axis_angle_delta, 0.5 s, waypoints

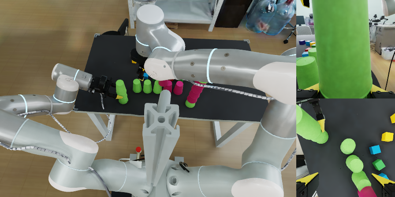R 504 106 208, 5 15 -99, 94 -35 -1, 72. L 454 243 81, -9 -94 -34, -100 9 0, 53. Camera -90 49 962, 50 3 -86, 6 -100 0

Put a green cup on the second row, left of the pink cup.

right position: -4.9 13.2 -0.9; rotation: 0.91 -0.40 0.14 5.4; gripper: 7.2
left position: 0.0 0.0 0.0; gripper: 4.7
